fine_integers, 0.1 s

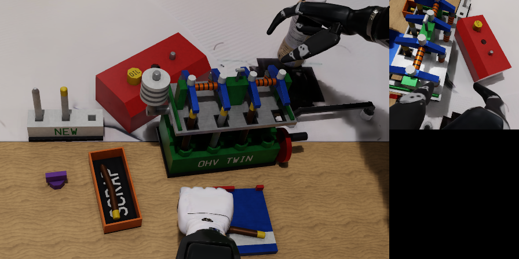R 620 -67 203, -9 65 -76, 93 32 17, 52, tips -1 82 174, -2 149 179, -14 100 120, -32 100 119, -50 103 119. L 359 33 37, 11 -31 -95, 99 -1 12, 29, tips -1 98 165, -5 144 174, 7 102 116, 26 106 115, 44 111 111. Camera 6 217 759, 60 -17 -78, -7 -98 16
61981,-6653,20331,-14301,-21450,-7182,5179,-51,8207,17370,-176,14895,17921,-1431,10004,11980,-3196,9993,11936,-5039,10276,11873,35902,3329,3725,20338,19722,-1925,2900,-118,9778,16471,-459,14375,17408,727,10217,11606,2628,10628,11471,4416,11057,11117

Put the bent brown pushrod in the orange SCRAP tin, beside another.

61981,-6653,20331,-14301,-21450,-7182,5746,-52,8287,17356,-174,14815,17922,-1431,10004,11980,-3196,9993,11935,-5039,10276,11873,36093,2614,4692,20289,19247,-1953,2852,-118,9776,16471,-459,14376,17408,727,10218,11606,2628,10628,11471,4416,11057,11117
